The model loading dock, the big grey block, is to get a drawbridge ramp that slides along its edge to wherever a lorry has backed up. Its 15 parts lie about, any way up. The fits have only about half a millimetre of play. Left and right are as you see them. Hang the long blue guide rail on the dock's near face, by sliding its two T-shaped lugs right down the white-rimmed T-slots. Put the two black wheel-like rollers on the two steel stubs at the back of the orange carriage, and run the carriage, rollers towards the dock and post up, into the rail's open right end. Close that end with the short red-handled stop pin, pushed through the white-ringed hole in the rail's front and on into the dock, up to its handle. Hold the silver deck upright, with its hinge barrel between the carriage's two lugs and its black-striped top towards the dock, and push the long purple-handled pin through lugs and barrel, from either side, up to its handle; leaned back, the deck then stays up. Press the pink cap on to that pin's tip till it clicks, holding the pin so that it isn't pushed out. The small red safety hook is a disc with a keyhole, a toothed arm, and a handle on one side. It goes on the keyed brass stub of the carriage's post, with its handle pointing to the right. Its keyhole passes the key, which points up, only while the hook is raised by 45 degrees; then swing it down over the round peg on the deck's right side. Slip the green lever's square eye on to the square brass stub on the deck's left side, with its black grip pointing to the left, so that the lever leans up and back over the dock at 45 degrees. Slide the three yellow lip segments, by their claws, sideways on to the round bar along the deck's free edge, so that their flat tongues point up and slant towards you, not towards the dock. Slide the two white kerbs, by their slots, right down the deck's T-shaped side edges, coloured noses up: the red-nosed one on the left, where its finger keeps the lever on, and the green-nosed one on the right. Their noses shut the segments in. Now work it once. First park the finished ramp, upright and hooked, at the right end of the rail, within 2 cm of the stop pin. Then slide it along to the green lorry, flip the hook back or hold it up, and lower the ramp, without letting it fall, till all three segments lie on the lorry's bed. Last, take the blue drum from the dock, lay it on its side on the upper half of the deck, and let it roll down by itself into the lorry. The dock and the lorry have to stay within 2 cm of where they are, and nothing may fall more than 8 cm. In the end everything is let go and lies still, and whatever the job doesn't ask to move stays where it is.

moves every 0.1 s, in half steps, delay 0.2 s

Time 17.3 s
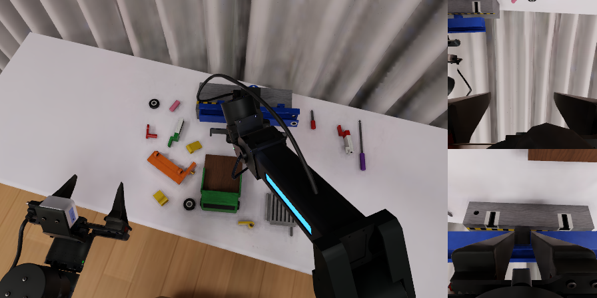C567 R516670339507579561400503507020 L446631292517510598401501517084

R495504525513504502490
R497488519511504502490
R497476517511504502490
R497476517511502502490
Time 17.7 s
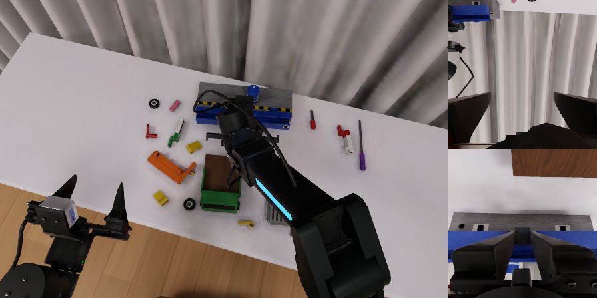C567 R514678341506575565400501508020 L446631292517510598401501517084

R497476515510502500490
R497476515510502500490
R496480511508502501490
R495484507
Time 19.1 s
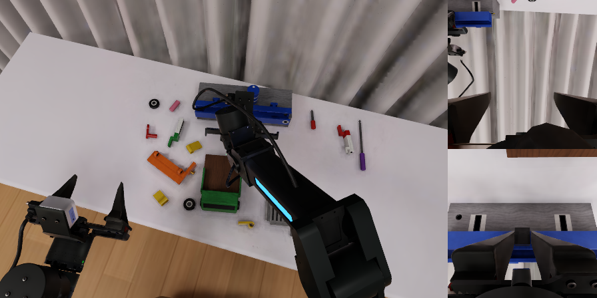C567 R514675344506571570400500509020 L446631292517510598401501517084

R499524496
R499518496
R499514496
R499514496
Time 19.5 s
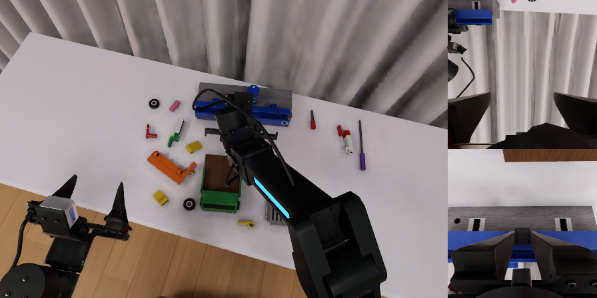C567 R514677344506572569400500510020 L446631292517510598401501517084

R499514496
R499514496
R499514496
R499514496
R499512496
R501512494
R501510494
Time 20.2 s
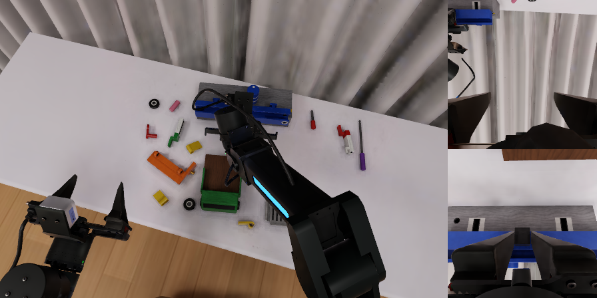C567 R514677345507572569401500510020 L446631292517510598401501517084

R499510494
R499504494
R499498494
R499496494
R499496494
R499498494
R499498494
R499498494
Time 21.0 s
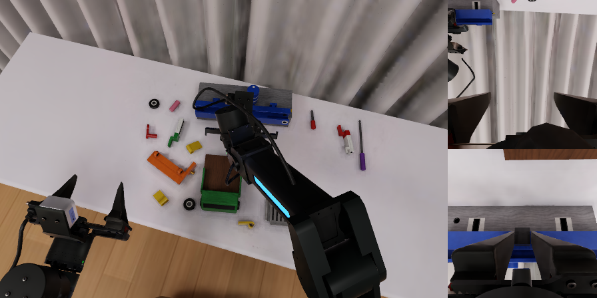C567 R514677345506572569400500509020 L446631292517510598401501517084

R499498494
R499498496
hold
hold
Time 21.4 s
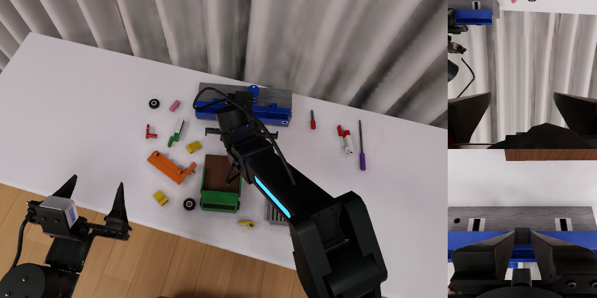C567 R514677344506573568400500509020 L446631292517510598401501517084

hold
R500494502
R503482516509502496490
R503484514508502497490
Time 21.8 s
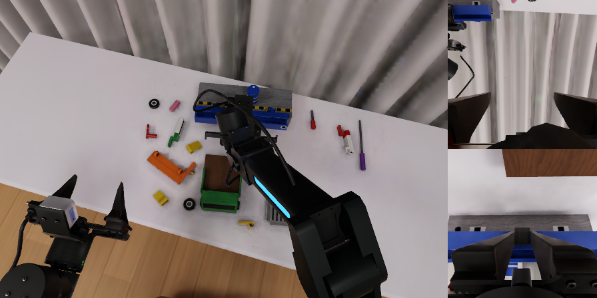C567 R513679342505576565400499508020 L446631292517510598401501517084

R502486510506500497490
R499492504
R500496502
hold
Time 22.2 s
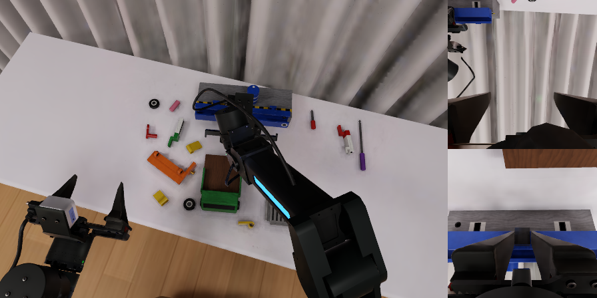C567 R514678343506574567400499509020 L446631292517510598401501517084

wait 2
R502500500
R502504500
R500508502
R500510502502500500490
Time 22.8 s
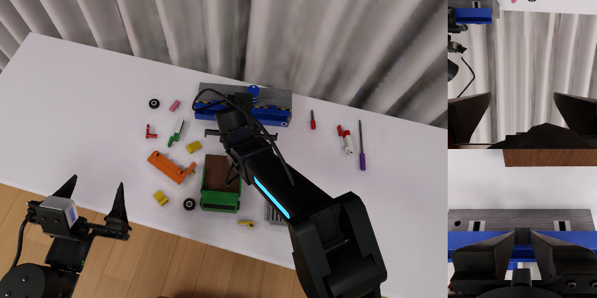C567 R513677344506574568400500509020 L446631292517510598401501517084

R502514502
R502516500
R502516498
R502514498
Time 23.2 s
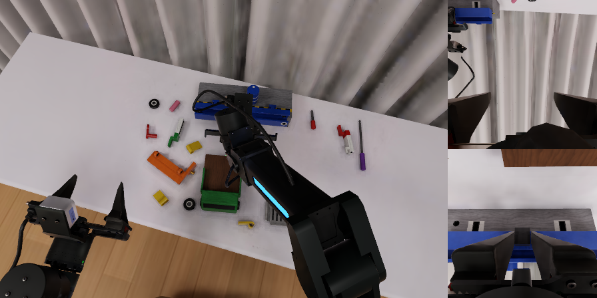C567 R513678344506572569400500509020 L446631292517510598401501517084

R501514496
R501514496
R501518496
R502520498
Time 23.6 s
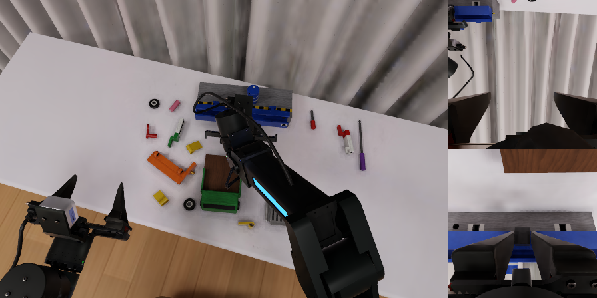C567 R514679344506572569400500509020 L446631292517510598401501517084

R502524498
R501526496
R501524496
R501526494
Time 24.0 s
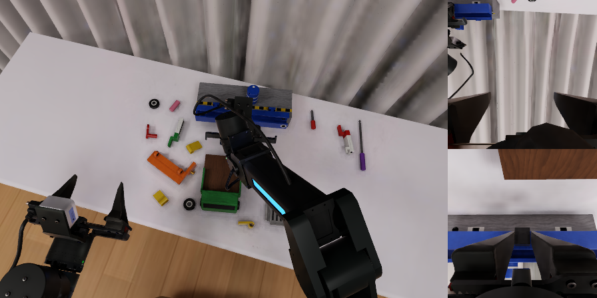C567 R514681344506572569400500509020 L446631292517510598401501517084

R501528494
R501526494
R501524494
R499524494
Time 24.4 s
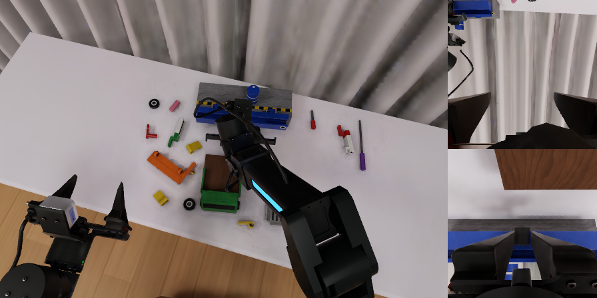C567 R514684344506572570400500509020 L446631292517510598401501517084

R499526494
R499526494
R499520494
R501516494
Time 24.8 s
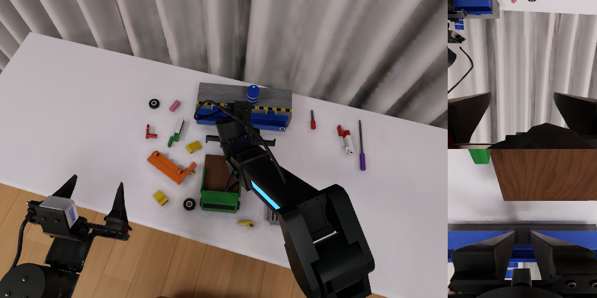C567 R514686344506572570400500509020 L446631292517510598401501517084

R499514494
R499514494
R499514494
R499512494
R499512494
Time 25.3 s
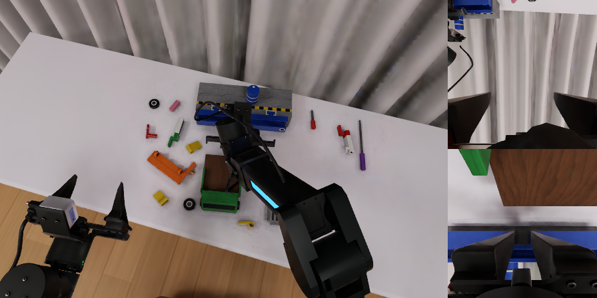C567 R514687344506572569400500509020 L446631292517510598401501517084

R499510494
R499508494
R499506494
R499506494
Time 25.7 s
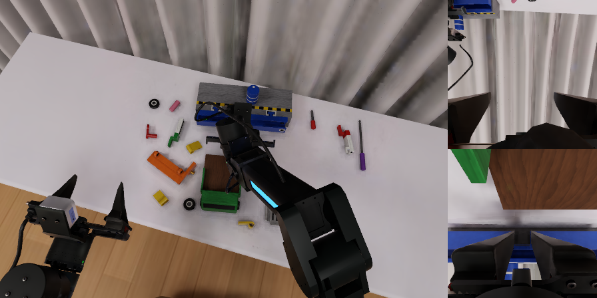C567 R514687344506572569400500509020 L446631292517510598401501517084

R501506494
R499506494
R499506494
R501504496
R502504498
R502502498
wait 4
R500502498500500500514
R500502498500500500510
R500502498500500500508
R497486515506500501500
R499484516508500501500
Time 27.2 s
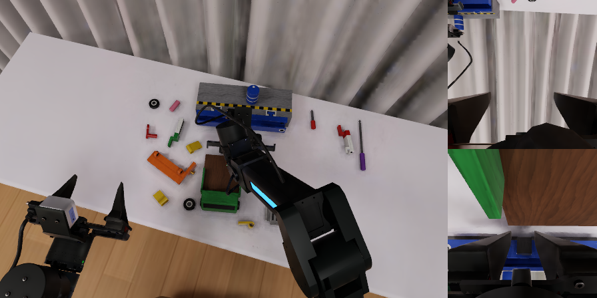C567 R514690341506575566400501509029 L446631292517510598401501517084

R500488512
R501494506
R504496501
R504498501
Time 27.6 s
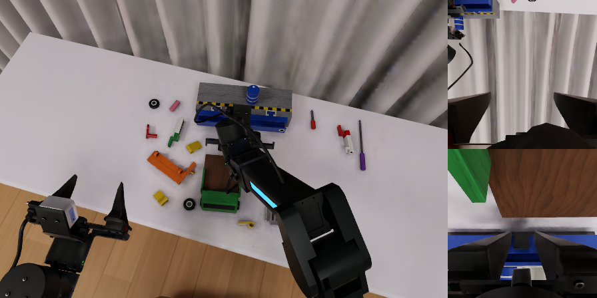C567 R513688343505573568400499508029 L446631292517510598401501517084

hold
hold
hold
hold
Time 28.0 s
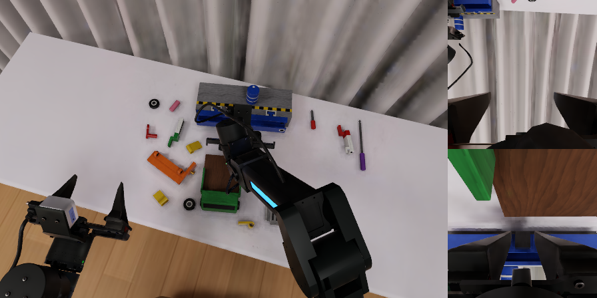C567 R514688343506573569400500509029 L446631292517510598401501517084

R498488490 L504512509487500494464
R496476478 L505524517474502491464
R497464470 L509530529462500483477
R496462466 L515532536455498476494
R519464458499504504500 L518542541444494472500
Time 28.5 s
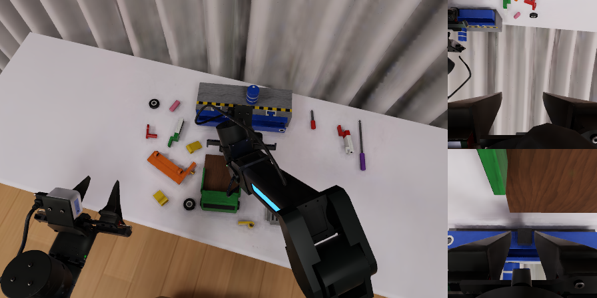C567 R514686341506572569400501509029 L447637294517523596401506516052

R540468454497508505500 L519546545438490471500
R565462447498512509500 L518552543433486470500
R575458441498514511500 L516556542431482470500
R580454436500514510500 L515558538432478472500
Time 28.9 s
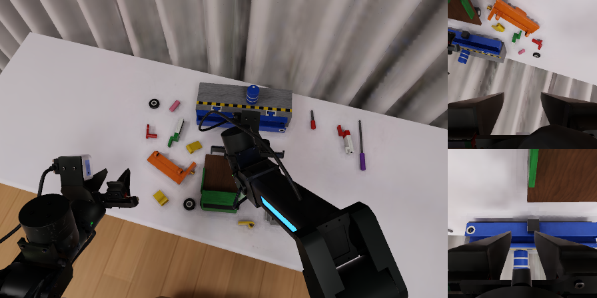C567 R519679332508573568401500511029 L450646302519555581404526505048

R579454434500512510500 L517560538431474476500
R579454434500512512500 L516560534431470478500
R581454434500512512500 L514560532431468480500
R581456432502512510500 L514560530430464483500
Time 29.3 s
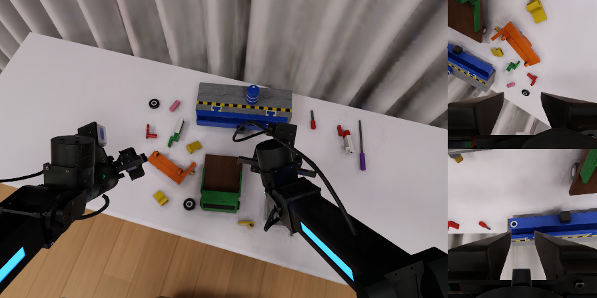C567 R536670320510574566402495520029 L453657310520582553410538476048

R579458431500512510500 L513560528428462485500
R579458431500512510500 L513558524429462489500
R579458431499510508500 L512556520429462493500
R578460429501510508500 L511550514436464496500
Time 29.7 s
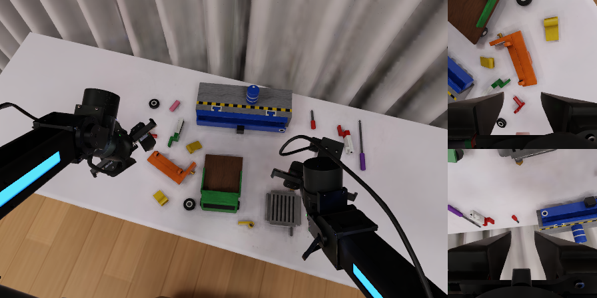C567 R552661307512574567405489530029 L456667319522596519423529443048

R578460429501508508500 L510546508443466498500
R576460429501508508500 L509548492461478499500
R575462431501508508500 L509552484478490500500
R564466437501506508500 L505534485490496500500
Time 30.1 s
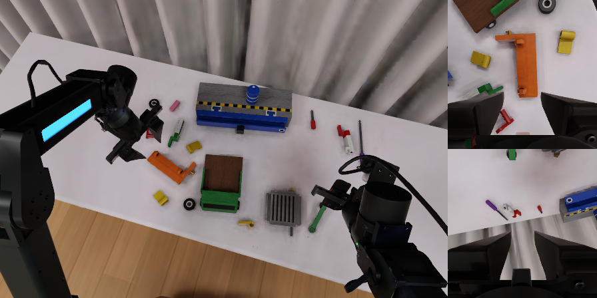C567 R569652294515573567409484538029 L458676324524597491438508422048

R555470445501504506500 L501518492
R541476456501502506500 L499506494
R532480464 L499506494
R515488481 L499506494
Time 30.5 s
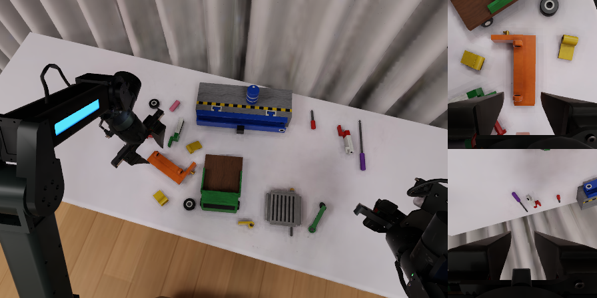C567 R583646283518572567413480544029 L459681323525596487441504420048

R501492496 L499504494
R494494503 L499504494
R494494503 L499502494
R494494503
